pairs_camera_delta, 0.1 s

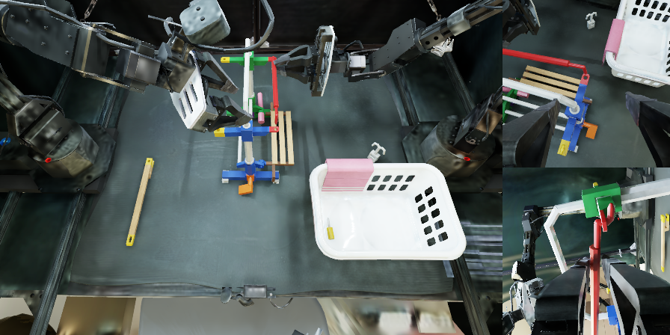R 58 -221 654, -100 0 2, 1 64 77, 9. L -20 -104 482, 75 10 66, 33 80 -49, 59. Camera 674, -2 -50 -87

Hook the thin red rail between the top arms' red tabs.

R: position x=+0 y=+1 z=+1 rotation rx=+0.9 ry=+0.3 rz=-0.2 grip=-9 | L: position x=+0 y=+0 z=+0 rotation rx=+0.0 ry=-0.1 rz=+0.0 grip=+1
